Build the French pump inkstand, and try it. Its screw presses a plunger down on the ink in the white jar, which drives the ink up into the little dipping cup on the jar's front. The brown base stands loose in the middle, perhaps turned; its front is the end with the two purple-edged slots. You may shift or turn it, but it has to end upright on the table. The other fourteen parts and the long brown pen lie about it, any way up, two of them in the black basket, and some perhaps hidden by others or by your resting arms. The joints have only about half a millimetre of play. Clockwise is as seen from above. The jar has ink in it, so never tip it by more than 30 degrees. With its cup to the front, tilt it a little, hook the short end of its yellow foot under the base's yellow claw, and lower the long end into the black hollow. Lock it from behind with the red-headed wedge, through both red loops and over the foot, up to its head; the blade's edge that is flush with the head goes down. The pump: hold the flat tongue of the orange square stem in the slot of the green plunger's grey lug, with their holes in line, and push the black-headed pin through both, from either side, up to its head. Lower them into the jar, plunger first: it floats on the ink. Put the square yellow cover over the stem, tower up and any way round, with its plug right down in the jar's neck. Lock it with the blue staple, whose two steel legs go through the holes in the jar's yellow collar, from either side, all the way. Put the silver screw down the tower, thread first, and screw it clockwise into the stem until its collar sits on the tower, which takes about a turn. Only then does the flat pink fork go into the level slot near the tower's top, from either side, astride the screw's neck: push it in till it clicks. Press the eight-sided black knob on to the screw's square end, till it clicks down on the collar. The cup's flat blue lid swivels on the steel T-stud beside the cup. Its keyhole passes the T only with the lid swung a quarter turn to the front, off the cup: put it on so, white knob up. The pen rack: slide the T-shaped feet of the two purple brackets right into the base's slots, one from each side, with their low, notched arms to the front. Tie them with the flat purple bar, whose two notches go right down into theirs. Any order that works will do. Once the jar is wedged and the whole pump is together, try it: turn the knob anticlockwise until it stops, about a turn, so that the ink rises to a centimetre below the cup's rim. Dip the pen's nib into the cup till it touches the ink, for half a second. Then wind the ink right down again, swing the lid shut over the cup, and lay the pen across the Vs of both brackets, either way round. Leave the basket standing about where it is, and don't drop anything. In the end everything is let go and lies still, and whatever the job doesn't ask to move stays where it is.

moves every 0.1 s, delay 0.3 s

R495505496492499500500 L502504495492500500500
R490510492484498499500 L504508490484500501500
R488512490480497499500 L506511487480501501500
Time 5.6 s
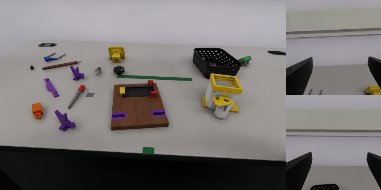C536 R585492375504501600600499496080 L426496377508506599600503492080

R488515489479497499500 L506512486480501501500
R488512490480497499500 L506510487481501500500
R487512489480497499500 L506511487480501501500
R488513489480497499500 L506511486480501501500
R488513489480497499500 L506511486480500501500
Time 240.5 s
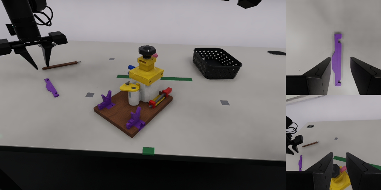C536 R519504340454537581589528537021 L419559367502600501577498563030

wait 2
L500511501
L500521501
L499522500
L500517500
L500514500
L500513500
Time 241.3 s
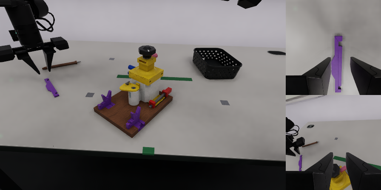C536 R519504340454537581589528537021 L418564367502600501577498564030

L500510500
L500507500
L500506500
L500506499
L500507499
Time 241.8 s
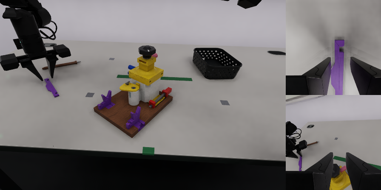C536 R519504340454537581589528537021 L418570367502600501577498564030

L500507499
L501506500
L500504500
hold
L500501500500500500476
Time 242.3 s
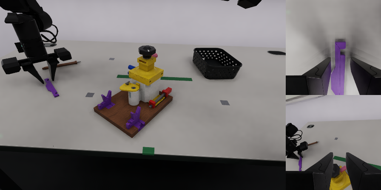C536 R519504340454537581589528537021 L418573367502600501577498564030

L500501500500500500476
L500501499500500500486
L500501499500500500494
L500501499500500500494
L500500500500500500494
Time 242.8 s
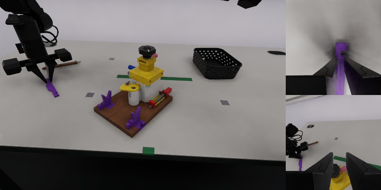C536 R519504340454537581589528537021 L419574368502600501577498564013

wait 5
R489504498505498495500 L500487499
R479508496511496490500 L501473498
R473510494515494487500 L509466495500494498490
R475510495516494487500 L517470491500489496490
R474510495516495487500 L522473489500485495490
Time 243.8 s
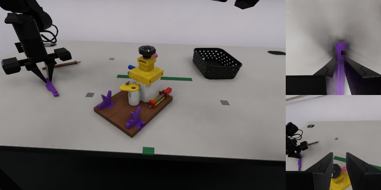C536 R517505339454535582589523540021 L419571367502600501577498564013

R474510495515495487500 L524475487499484495490
R474510494515494487500 L524477486499484495490
R474510495515494487500 L524477486499484495490
R474510494515494487500 L524477487500484495490
R474509495515495487500 L524477487500484495490
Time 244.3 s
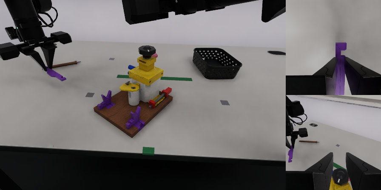C536 R503510337452524584585491552021 L427557362507600500562496579013

R473509495515495487500 L524477486499484494490
R473508495515495487500 L524477486499484494490
R474509495515494487500 L524477486499484495490
R473509495515494487500 L525477487499484495490
R484505496517496482500 L524477486499484495490
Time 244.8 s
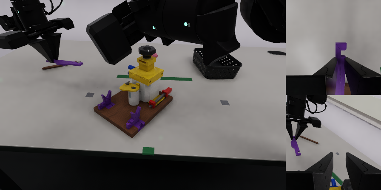C536 R492515335447515584575461554021 L437548356514599501540493591013

R494501499519497476500 L524476487499484494490
R500500500524497466500 L524476486499485494490
R500501501528497460500 L524476486499484495490
R500501500519498474500 L514485492500490497490
R500499500517498478500 L512487494500492497490
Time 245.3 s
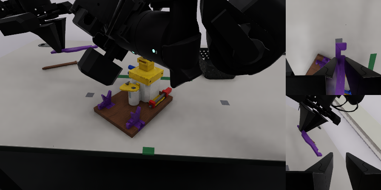C536 R482518333443509582549423542021 L449536349521598504510494599013

R500500500517498476500 L513486493500492497490
R500502500519498472500 L515485492500490497490
R499501500512499483500 L509490495500494498490
R499500500508499489500 L507492497500495498490
R500499500506499491500 L508491497501496498490
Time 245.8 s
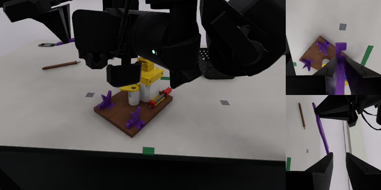C536 R482517333443509582500401512021 L457528344524597507491495599013

R500499500506499492500 L507491497501495498490
R500499501505500494500 L506493497500496498490
R500500501504500495500 L505494498500497499490
R500501500503499495500 L504494498500497499490
R500500500503499495500 L504494498
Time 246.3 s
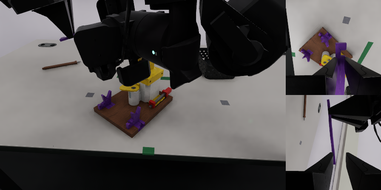C536 R482517333443510582481402499021 L460525342526596509482496598013

R501501500504500495500 L504494498500497499490
R500501500503500495500 L504495499
L502496500
L500498500
L500498500
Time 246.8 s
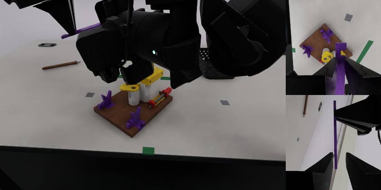C536 R482517333443510582473404493021 L462523341527596509477497597013

hold
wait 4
R496501507
R492502513501500501500
R492502514
R493501510
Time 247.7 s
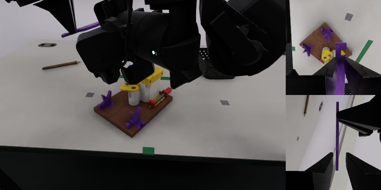C536 R482517333443510582472404492021 L463522341527596510477497597013

R495502509
R495501507
R496501506
R497500504
R498501504
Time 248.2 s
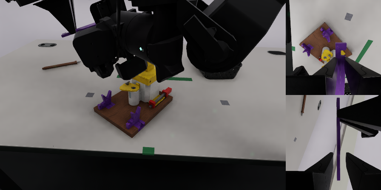C536 R479518339443509582473404492021 L463522341527596510477497597013

R497501505
R496502506
R498501503
hold
hold
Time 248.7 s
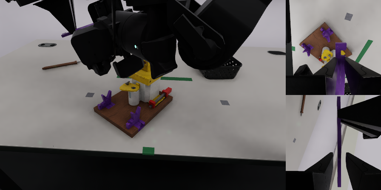C536 R477518341443509582473404492021 L463522341527596510477497597013

R500501500500499500480
R500501500500499500480
R500501500500500500490
hold
hold
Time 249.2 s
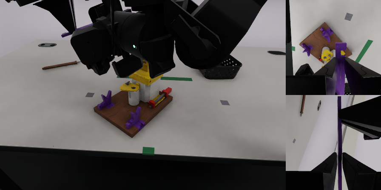C536 R477518342443509582473404492008 L463522341527596510477497597013

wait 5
L500500501501500500514
L500500500500499500510
L500500500500500500507
hold
hold
hold
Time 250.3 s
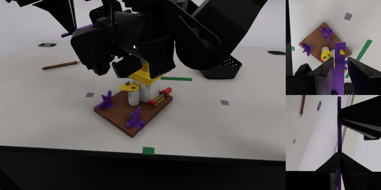C536 R477518342443509581473404492005 L463522341527596510477496597022

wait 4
R505502494497501500497 L496488500500500500505
R509503487495502501497 L491477500500500500505
R509509488489506504497 L484487509504508501500
R506514492485508506497 L479504516506514502500
R504514494483509507497 L478514523507518503500
R503515494482509506497 L478516523507518503500
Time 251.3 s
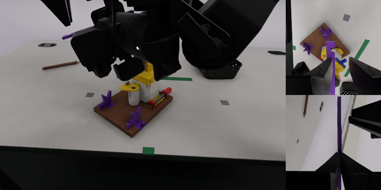C536 R478519339444512582474404497005 L460517342527596510478496597026

R503514494482510506497 L477516523507518503500
R504516494482510506497 L477517524507518502500
R504515494483510507497 L477516524507517502500
R504514494483509506497 L478516524507517503500
R503514494483509506497 L477516523507517503500
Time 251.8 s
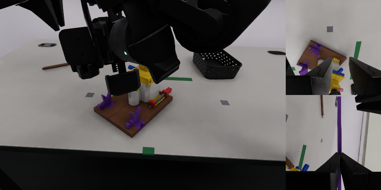C536 R481527335456531584486405528005 L450523353527595513507484598027

R503515494482510507497 L478515524507518503500
R503515493482510507497 L477515524507518503500
R503515493483509506497 L477515524507518503500
R503515492483509506497 L477515524507517502500
R503515492482509506497 L478515524507517502500
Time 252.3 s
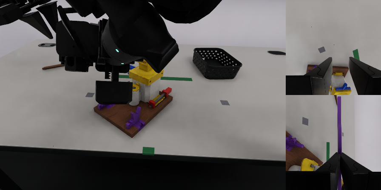C536 R482534332466551579504417555005 L439531364529594516537474589027

R504515493482509506497 L478515524507517502500
R503515493483510506497 L477516524507518503500
R503515492483509506497 L478515524507518503500
R502515493483509506497 L478515524507517503500
R503515493482509506497 L478515524507517503500
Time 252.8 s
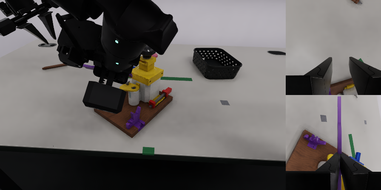C536 R484541328471569566523438575005 L428539375532593517562466571027

R503515493483510506497 L477514524507518503500
R503515492483510506497 L477515524507518502500
R502514493483509506497 L477515524507517502500
R502514492482509507497 L478515523506517502500
R503515492482509507497 L479514522506517503500
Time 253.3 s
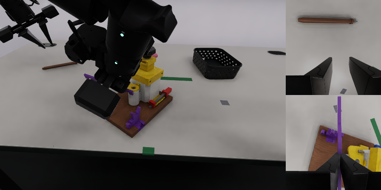C536 R486549324473583549542464583005 L417547386534592518581461544027

R503515492482509506497 L488508512507520504500
R502515493482510506497 L497503504509523505500
R502518495488507504497 L501500500511530507500
R502520497494504502497 L500500500512532508500
R501516498 L500499500510526507500
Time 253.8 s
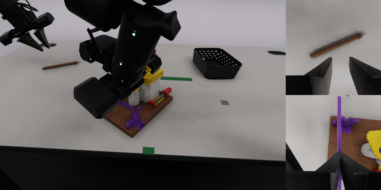C536 R487556320469591528558495581005 L408554395536591518591461512027

R501508499 L500500500510528508500
R501503500 L500500500513536509500
L499500500515542510500
L500500499515542510500
L500500500513534509500
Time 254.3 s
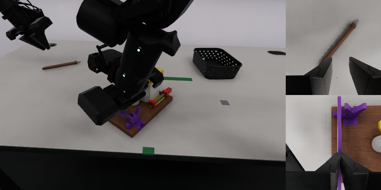C536 R487562319468592522563503578005 L408554394536592517587474458027

L500501500510527507500
L502505501506515503500
L503508502502505501500
L503509502
L503507501
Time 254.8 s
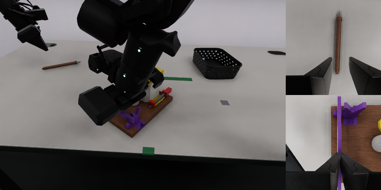C536 R487562319468592522563503578005 L407555394535592516549497413027

L503506501
L502506501
L502507501
L502507501
L502504500
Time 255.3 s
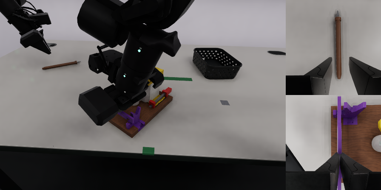C536 R487563319468592522563503578005 L408558394535592516546498411027

L501502500
L500501500
hold
hold
hold
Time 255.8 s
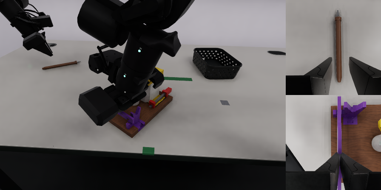C536 R488563319468592522563503578005 L409560395535592516546498411027

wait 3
R500500499
R500501499499500499497
R501503499
R500504500
R500505500
R500506500
R500507500
R500507500
R500505500
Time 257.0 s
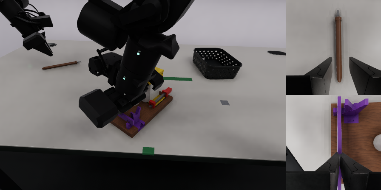C536 R488564319469593522563503578005 L409560395535592516546498411027

R500504499
R500505499
R501505500
R501503500
R501502499
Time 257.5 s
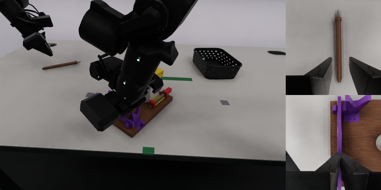C536 R488566319469592522563503578005 L409560395535592516546498411027

R501502499
R501502499
R501502499
R501502499
R501502499
hold
R501502499
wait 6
R500503500
R500504500501499500497
R500505500
R501506500
R501505499
R502504499
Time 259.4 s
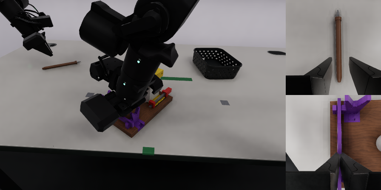C536 R487567319468592523563503578005 L409560395535592516546498411027

R502504500
R502504499
R502504499
R502504499
R502504499
R502505499
R502504499
R502504499
R502505499
R502504499
R502504499
R502504499
R501506499500500500497
R500507501
R501507500
R502506500
R503506499
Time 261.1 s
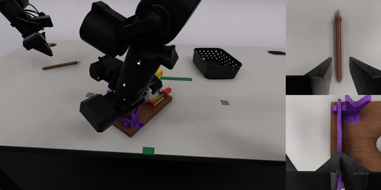C536 R486567319466591524563503578005 L409560395535592516546498411027

R503506499
R503506499
R503506499
R503506499
R503506499
R503506499
R503506499
R503506499
R503506499
R503506499
R503502499
R502499499500500499497
R501497499
R501495499500500500497
R500492500
R500491500
R499495500
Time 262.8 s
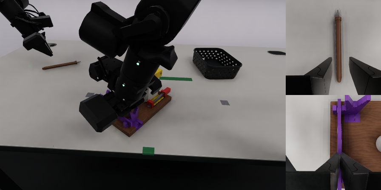C536 R486567320466591524563503578005 L409560395535592516546498411027

R499497500
hold
hold
hold
R500498501501500501497
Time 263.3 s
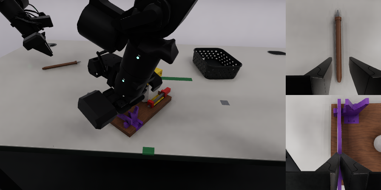C536 R486565319467591523563503578005 L409560395535592516546498411027

R500497502
R500499502
R499501502
R500503501
R500504500
R500505500
R500506500
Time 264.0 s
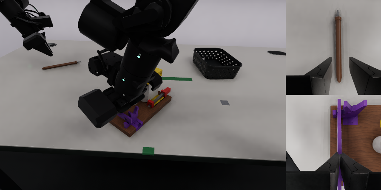C536 R486564320466591524563503578005 L409560395535592516546498411027

R500506500
R500506500
R500504500
R500505500
R501506500
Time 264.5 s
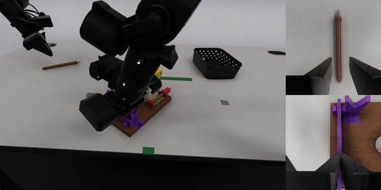C536 R486567320466591524563503578005 L409560395535592516546498411027

R500505500
R501504500
R502504499
R502505499
R502505499
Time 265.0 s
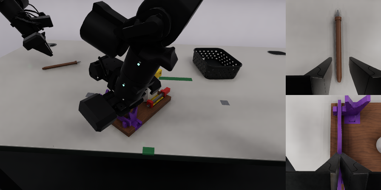C536 R486567320465590524563504578005 L409560395535592516546498411027

R502505499
R502504499
R502504500
R501504499
R502504499
R502504500
R502505499
R502505499
R502504500
R502504499
R501500499501500499497
R502496500501500500497
R500492500502500501497
R500490500
R499493500
R500497501
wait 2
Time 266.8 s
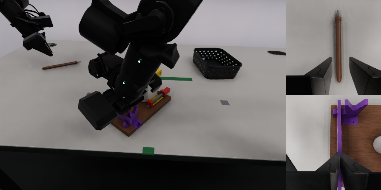C536 R486565320465590526563502578005 L409560395535592516546498411027

hold
R499499499501500501497
R498498499502500502497
hold
R500501500
R500503500
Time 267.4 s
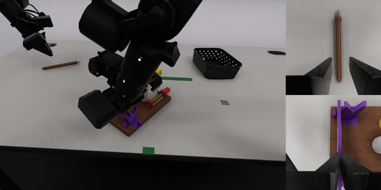C536 R486564320464589527563502578005 L409560395535592516546498411027

R500505500
R500505501
R500505501
R500506500
R500506500
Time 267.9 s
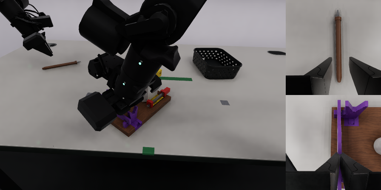C536 R485565320463589527562502578005 L409560395535592516546498411027

R500505500
R500506499
R500507499
R502506499
R502505499
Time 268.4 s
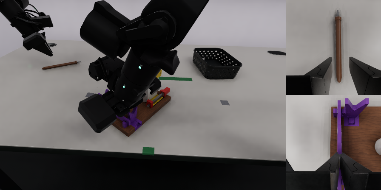C536 R485566320462588528563502578005 L409560395535592516546498411027

R502505499
R503505499
R503505499
R503505499
R503505499
R503505499
R503506499
R503506499
R502505499
R502505499
R502505499
R502503499500501499497
R501501499
R500499500501501500497
R500498500501501500497
R499497501
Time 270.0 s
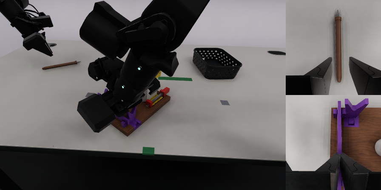C536 R484566321462588529563502577005 L409560395535592516546498411027

R498496500502501500497
R498497500
R499498500
hold
hold
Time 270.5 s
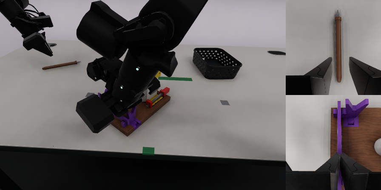C536 R484566321463587531564500577005 L409560395535592516546498411027

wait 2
R500500501499500499497
hold
R499500500498500498497
hold
R499501500498500498497
hold
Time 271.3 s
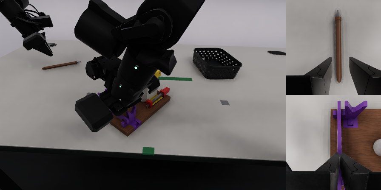C536 R484565321464588531564499577005 L409560395535592516546498411027

R500501500498500498497
hold
hold
R500500499
R501500498
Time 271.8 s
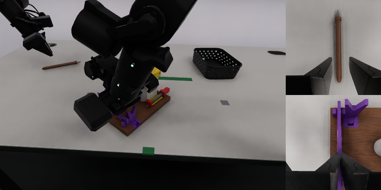C536 R484566321466589529564499576005 L409560395535592516546498411027

R502500499
R502501498
R501501498
hold
hold
hold
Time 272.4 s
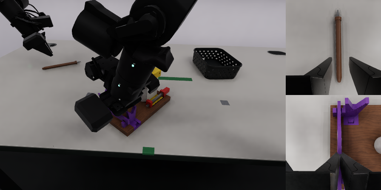C536 R485566320467590529565500576005 L409560395535592516546498411027

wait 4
R501500500
hold
R501502500
R500503500
R501504499
R500504500
R501504500
R501505499
R501504499
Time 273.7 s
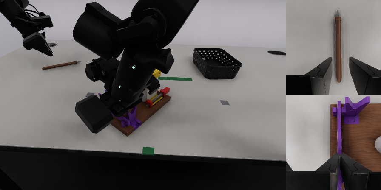C536 R485567320466590529565500576005 L409560395535592516546498411027

R502504499
R501503500
R501503499
R501503499
R502504499
R501503500
R501503499
R501503499
R502504499
R501503500
R501503499
R501503499
R501501499
R501500500
R501499500
R501498500
R500498499
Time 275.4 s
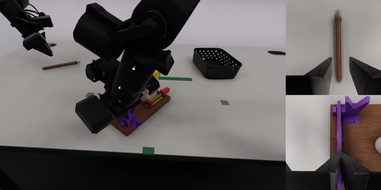C536 R485567320466589529565500576005 L409560395535592516546498411027

R500497500
R500498499
R500498499
R501500499
R502500499
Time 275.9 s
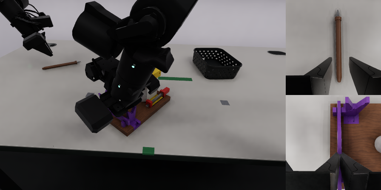C536 R485566320467590529565500576005 L409560395535592516546498411027

hold
hold
hold
hold
hold
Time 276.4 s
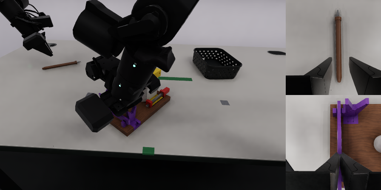C536 R485566320466590529565500576005 L409560395535592516546498411027

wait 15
R500501500
R499502500
R500503500
R500502500
R500502500501500501497
R499502500
R500503499501500502497
R501503500
R501504500501500501497
